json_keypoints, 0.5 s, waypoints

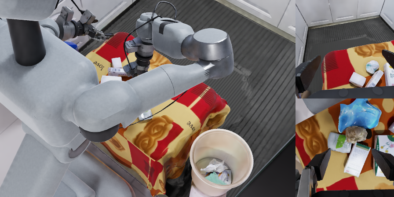R 336 -40 654, -25 -5 -97, 38 91 -14, 76. L 425 210 769, 81 -13 -57, -15 -99 1, 100. Camera -207 -530 1810, 39 32 -86, 63 -78 0
{"right": {"points": [367.0, -34.4, 769.8, 318.2, -83.5, 660.7, 354.7, 3.8, 647.0]}, "left": {"points": [327.5, 225.4, 837.1, 416.0, 150.8, 769.2, 433.6, 269.8, 767.9]}}

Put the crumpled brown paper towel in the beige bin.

{"right": {"points": [366.1, -12.8, 769.5, 317.5, -61.8, 660.3, 354.6, 25.3, 646.6]}}
